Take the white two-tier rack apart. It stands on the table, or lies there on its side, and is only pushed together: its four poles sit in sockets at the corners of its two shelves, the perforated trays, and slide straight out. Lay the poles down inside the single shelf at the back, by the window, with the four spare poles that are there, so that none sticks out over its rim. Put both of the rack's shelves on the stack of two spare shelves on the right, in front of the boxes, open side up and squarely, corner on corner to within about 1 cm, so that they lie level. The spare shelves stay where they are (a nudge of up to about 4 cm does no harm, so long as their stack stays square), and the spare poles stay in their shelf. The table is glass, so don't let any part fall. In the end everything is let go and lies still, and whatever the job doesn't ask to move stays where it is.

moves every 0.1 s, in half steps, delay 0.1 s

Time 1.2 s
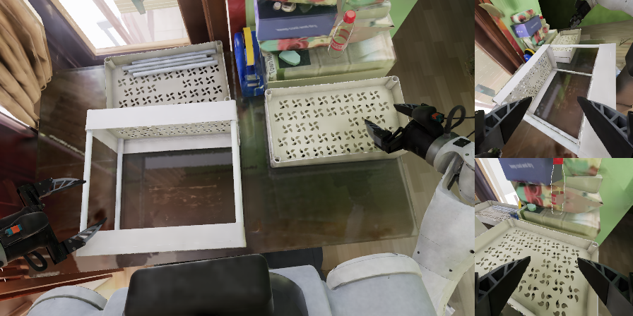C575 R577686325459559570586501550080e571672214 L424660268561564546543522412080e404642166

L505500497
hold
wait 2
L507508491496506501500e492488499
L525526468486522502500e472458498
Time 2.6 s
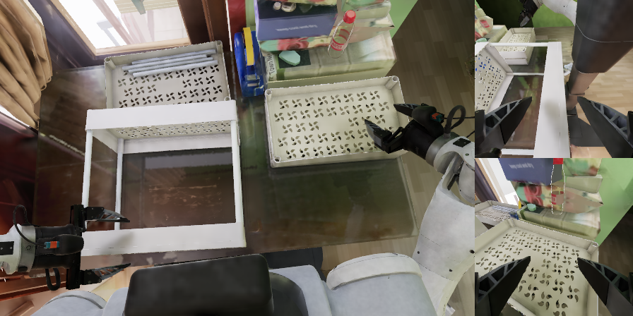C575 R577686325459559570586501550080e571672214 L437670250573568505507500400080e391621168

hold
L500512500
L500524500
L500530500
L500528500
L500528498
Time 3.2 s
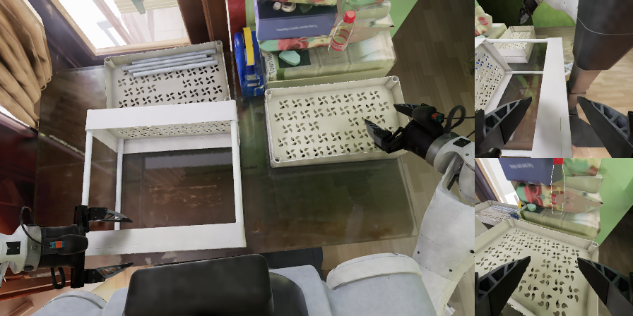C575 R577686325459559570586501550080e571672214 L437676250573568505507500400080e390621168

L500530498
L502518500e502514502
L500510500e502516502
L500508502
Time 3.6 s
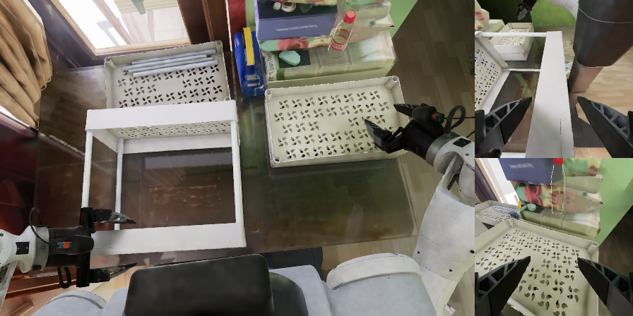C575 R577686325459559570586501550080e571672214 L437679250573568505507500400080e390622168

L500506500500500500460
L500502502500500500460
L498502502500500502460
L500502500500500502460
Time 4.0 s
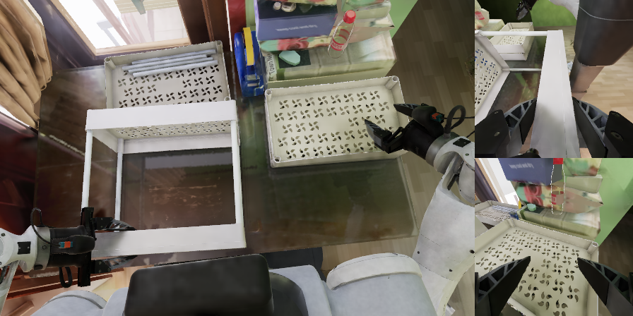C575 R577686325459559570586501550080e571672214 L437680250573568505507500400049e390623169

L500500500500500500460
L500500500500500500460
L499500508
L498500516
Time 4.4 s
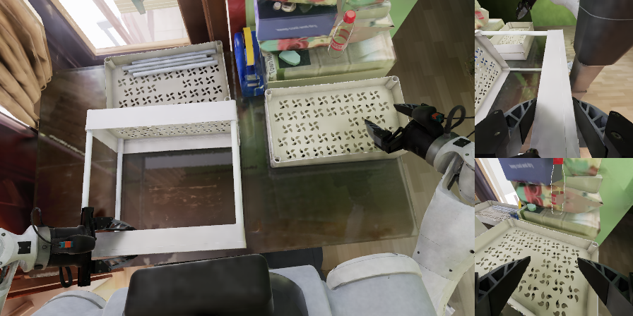C575 R577686325459559570586501550080e571672214 L437680250573568504507499400049e389623170

L498500524
L498500526
L498500524
L497500520
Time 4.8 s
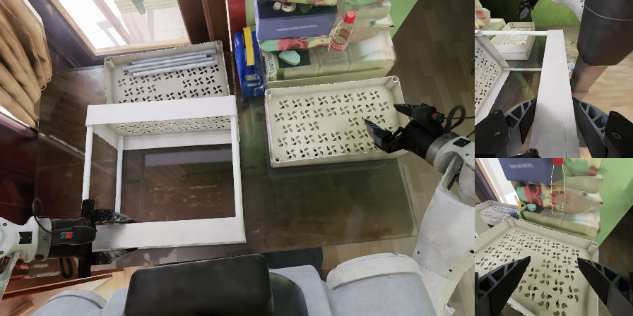C575 R577686325459559570586501550080e571672214 L437680255573568504506499400049e386623173

L498496510
L500492502
L501492494
L502494490
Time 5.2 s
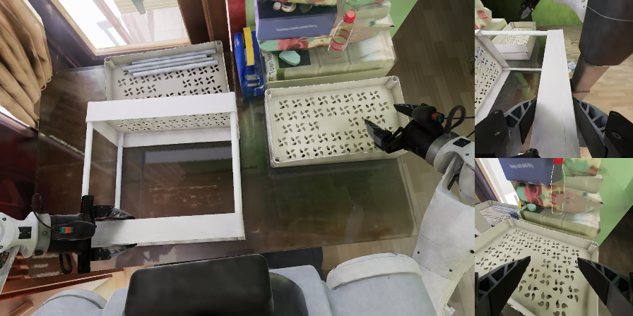C575 R577686325459559570586501550080e571672214 L436679255573568505507499400049e385623174

L502496488
L502496490
L502496490
L501498494
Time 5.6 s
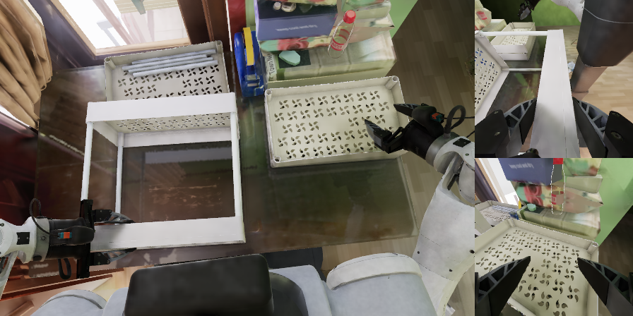C575 R577686325459559570586501550080e571672214 L436679253573568505507499400049e388623171

L502490490
L502480484
L502478484
L501488492
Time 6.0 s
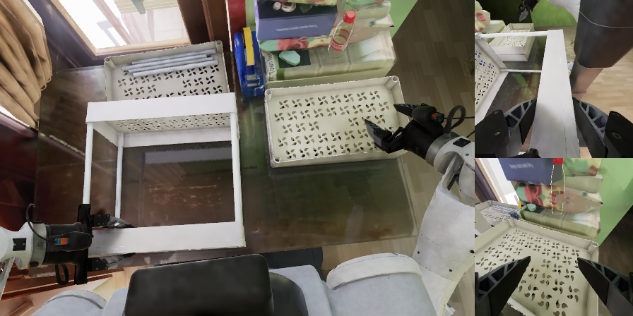C575 R577686325459559570586501550080e571672214 L437676250573568505507499400049e390623169

L502496498
hold
hold
hold
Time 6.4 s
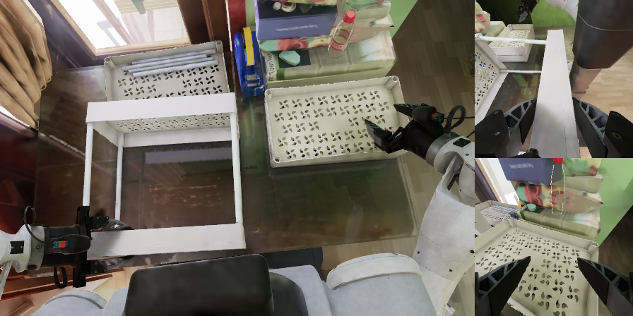C575 R577686325459559570586501550080e571672214 L437676250573568505507500400049e390623168

L506492499501500496490e500500500
L520478499499500484490e497500504
L536458500495500469490e493500509
L543442499490500458490e488502512
L540430502489498452490e488502512
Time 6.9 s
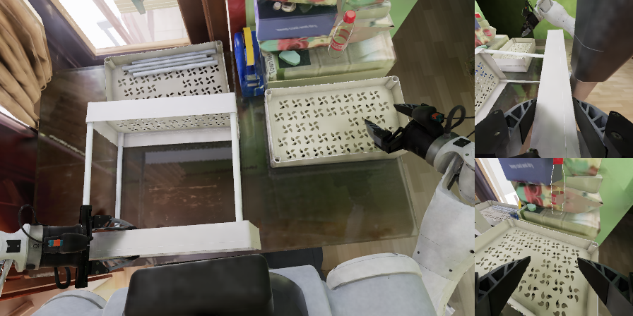C575 R577686325459559570586501550080e571672214 L444667250586552503507494400049e389623169

L531426507490496450490e490500513
L521430509493496456490e490500513
L513444508493498465490e493500509
L505464505495500479490e495502507
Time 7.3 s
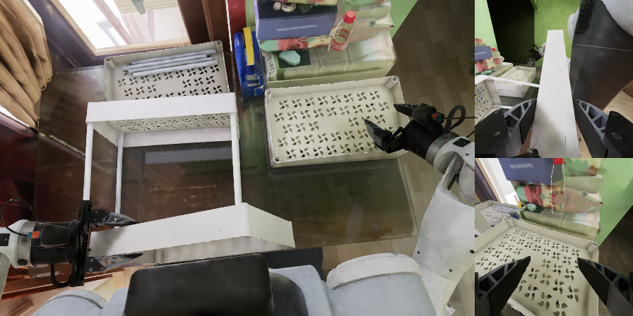C575 R577686325459559570586501550080e571672214 L449651251598520503506486401049e388623171

L502488502499500492490e498500502
hold
hold
hold
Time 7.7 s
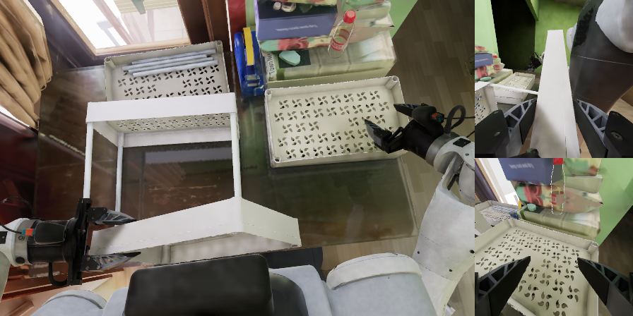C575 R577686325459559570586501550080e571672214 L449650252598518503506486401049e387624172

hold
L501496504498498498490e500502500
L507484519499492492490e500506502
L512470538499486484490e499514508
L516458553498482475490e496522512
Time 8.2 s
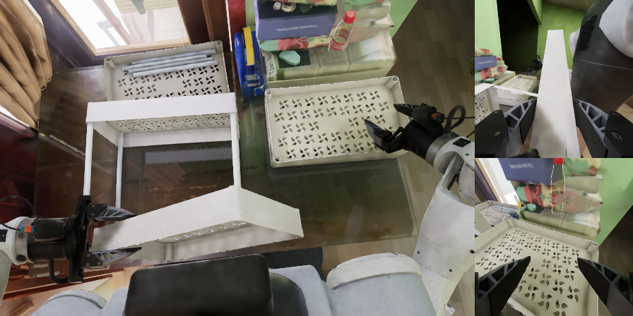C575 R577686325459559570586501550080e571672214 L451646258599509511512483402049e387626173

L517448570495478469490e495528517
L514440581489474464490e495532521
L509438586484474461490e494534523
L504440590478474460490e493536529
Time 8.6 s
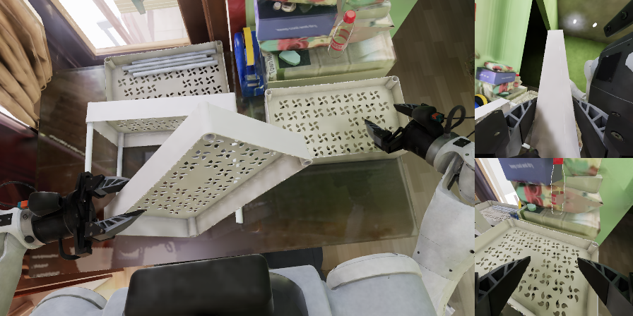C575 R577686325459559570586501550080e571672214 L453635273595488528524471407049e386631177

L500448593472476459490e493536533
L500460591468480459490e492536537
L505474586461486462490e492536541
L512490579455492465490e491532543
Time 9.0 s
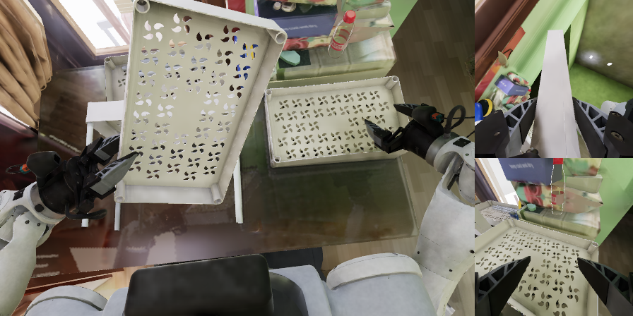C575 R577686325459559570586501550080e571672214 L453627295581470551523436427049e384638185

L524506568454498471490e491528545
L536520554451504476490e491526547
L546528540450510480490e491520547
L557532523454516485490e491516547
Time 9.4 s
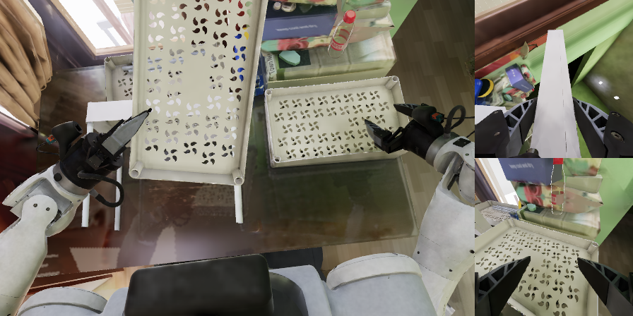C575 R577686325459559570586501550080e571672214 L458632306577477560510412453049e382643193

L562534508455520489490e491514545
L562536493459522494490e494510541
L561534483464524498490e494506540
L556528476470524499490e492504535
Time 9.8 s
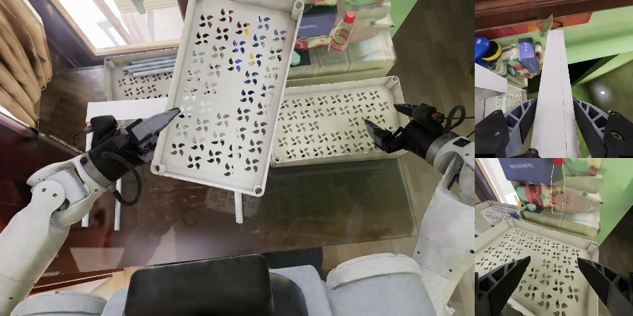C575 R577686325459559570586501550080e571672214 L471641305585492552500401484049e381645201

L547522473476522500490e495502530
L536518475482518501490e496500524
L525512482488514502490e497500518
L514506488494508501490e498500510
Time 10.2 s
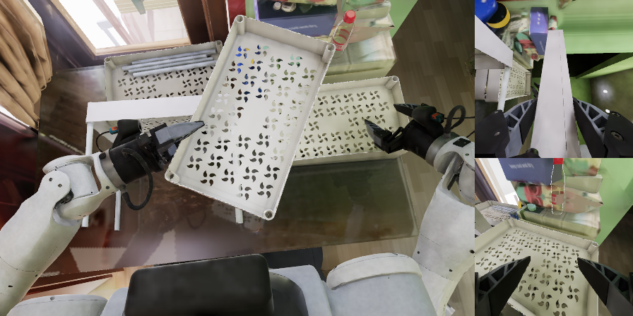C575 R577686325459559570586501550080e571672214 L479645300591500541500400500049e380645206

L505498497e499500504
L502496498
hold
hold
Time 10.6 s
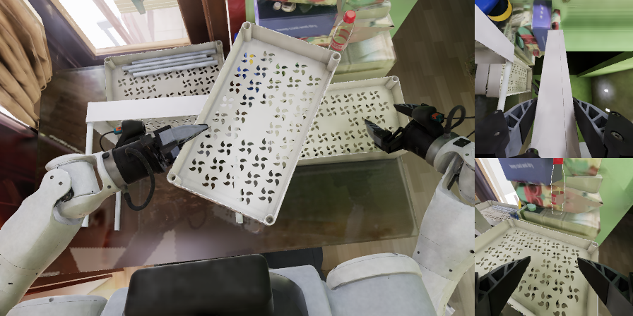C575 R577686325459559570586501550080e571672214 L479645300591500540500400500049e380645207

hold
R500496502e502498500
R497488506503494496500e512496504
R494474513507488491500e523490510
R489460521510482487500e534484513
R484446524513476484500e546476519
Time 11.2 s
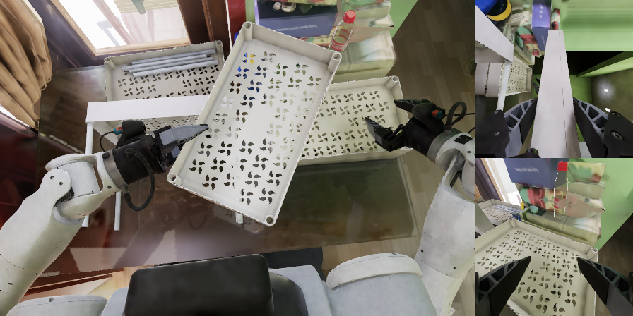C575 R576682327456558569582495556080e575670216 L479645300592500540500400500049e380645207

R478436527515472482500e555468523
R472430526518468478500e560460528
R468424525518462474500e566450533
R460420522518458473500e571440537
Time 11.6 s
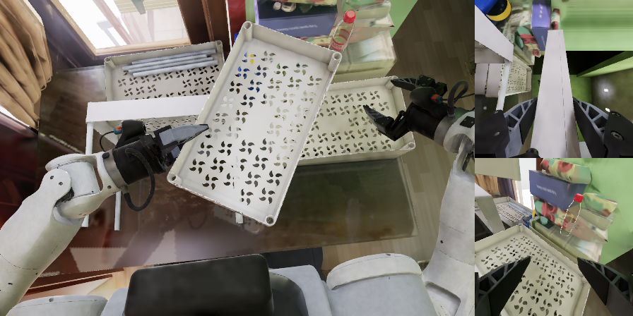C575 R570668332448556565565477572080e587662221 L479645300592500540500400500049e380645207

R453420517519456471500e571428539
R446422508517454468500e568418541
R439426501517450466500e566408545
R434432492515448466500e560396546
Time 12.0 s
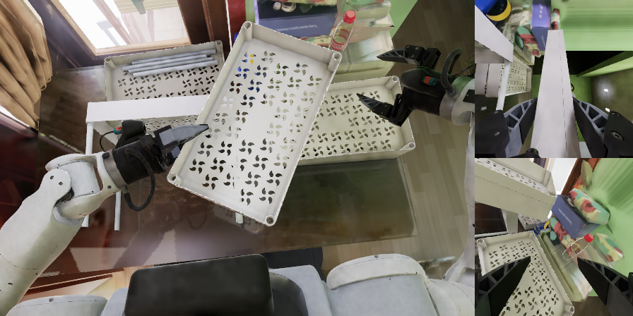C575 R558652334440559553531456584080e599647229 L479645300592500540500400500049e380645207

R434440484511448465500e551386546
R435448478510448463500e543378549
R438456470508446463500e531370547
R441464462504448464500e520366544
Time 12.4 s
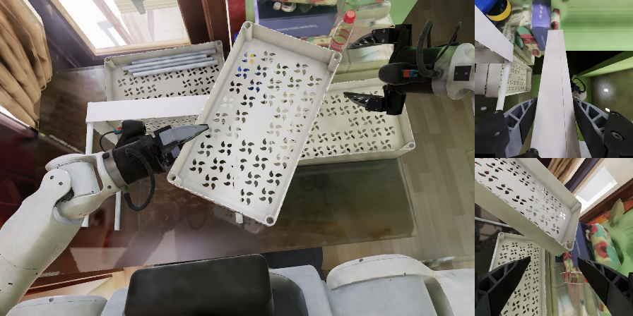C575 R544641329437570534486447584080e608624238 L479645300592500540500400500049e380645207

R448472459502450464500e506364539
R453480454497452465500e492362537
R455498449491456464500e479364533
R469484455497458465500e468368525
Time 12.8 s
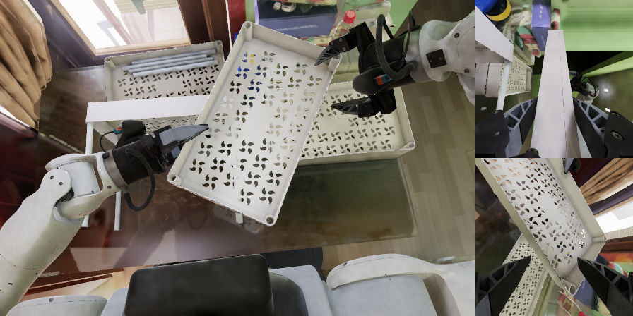C575 R533638319446583511448456573080e607598245 L479645300592500540500400500049e380645207

R473486453495460469500e456372520
R479496452491466468500e447380516
R485496455492470470500e440390511
R488500458490472472500e434400506
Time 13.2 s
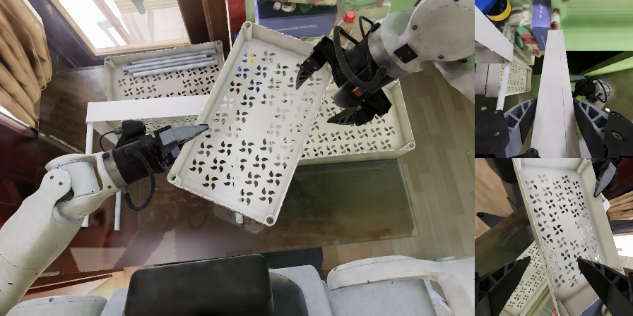C575 R527636309462592494423472558080e598575248 L479645300592500540500400500049e380645207

R492500462490476474500e430410505
R495500465492480476500e431420501
R497500469491484478500e432432497
R496500473493486481500e436442498
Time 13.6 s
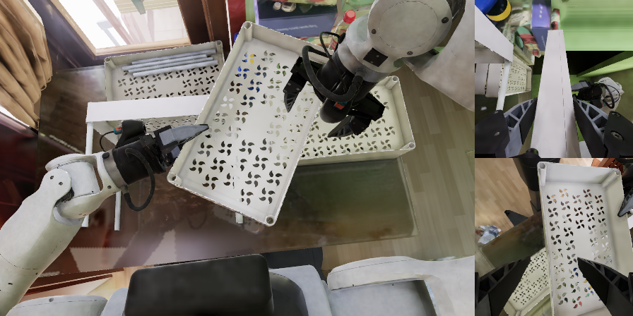C575 R525636301478596482412488546080e585559249 L479645300592500540500400500049e380645207

R499500478493488483500e442452497
R501500482494490487500e448462496
R502500486496494489500e458472495
R501500492497496491500e470480495
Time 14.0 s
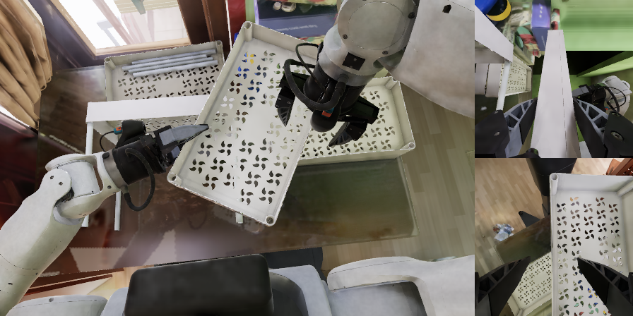C575 R525636297488596476408498540080e576552249 L479645300592500540500400500049e380645207

R501500494499498494500e482488497
Re492494499
hold
hold
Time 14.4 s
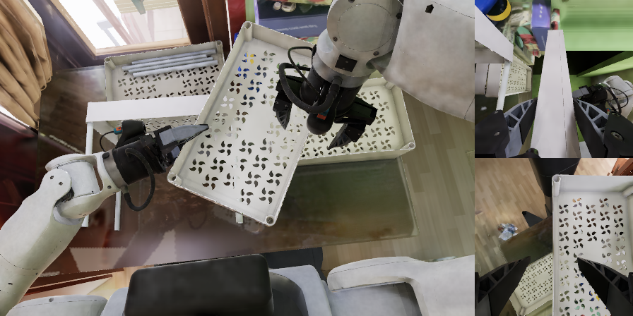C575 R525636296490597476408501539080e573550248 L479645300592500540500400500049e380645207

hold
hold
R500508500500500500460
R500516500500500500460
R500518500500500500460
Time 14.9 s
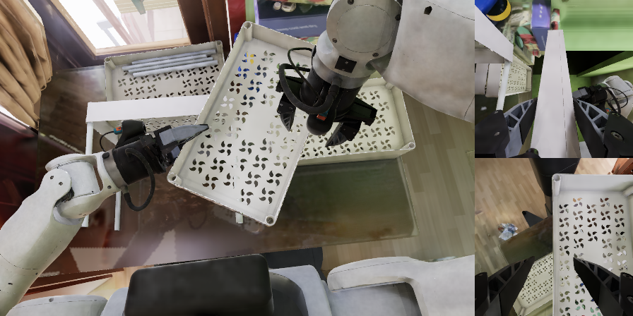C575 R525637296491597476408501539046e572549248 L479645300592500540500400500049e380645207

R500518500500500500479e484492501
R500516500500500500491e480490499
R504512501
R502512500
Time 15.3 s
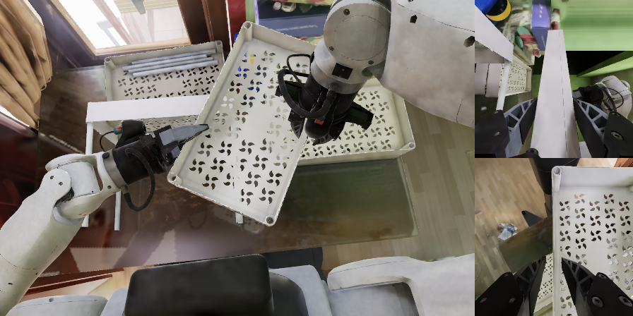C575 R525640296491597476408501539025e570549249 L479645300592500540500400500049e380645207

R500512500
R500510500
R500510500
R500510500e490496502
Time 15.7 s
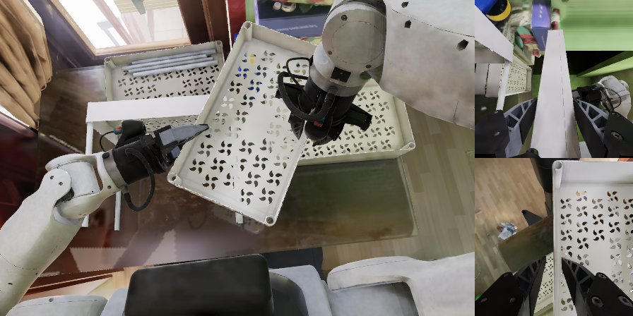C575 R525642296491597476408501539025e570548249 L479645300592500540500400500049e380645207

R500510500e490496502
R500510500
R500510500
R500510500
